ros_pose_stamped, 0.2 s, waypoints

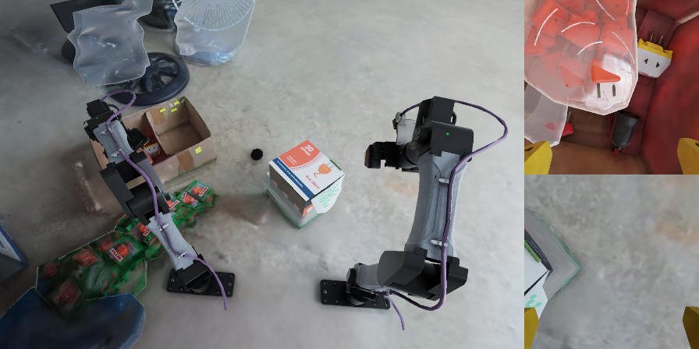R 280 -277 305, 47 0 -88, -2 -100 -1, 93. L 375 515 154, 38 17 -91, 78 -58 22, 78. Camera -180 36 894, 56 4 -83, 7 -100 0
right_pose: {position: {x: 0.2799, y: -0.2768, z: 0.3046}, orientation: {x: -0.971, y: 0.012, z: -0.240, w: 0.002}}
right_gripper: {position: 0.0930}
left_pose: {position: {x: 0.3753, y: 0.5150, z: 0.1536}, orientation: {x: 0.864, y: 0.456, z: 0.211, w: 0.015}}
left_gripper: {position: 0.0785}

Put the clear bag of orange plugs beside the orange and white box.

left_pose: {position: {x: 0.3853, y: 0.5157, z: 0.1336}, orientation: {x: 0.867, y: 0.451, z: 0.210, w: 0.017}}
left_gripper: {position: 0.0783}
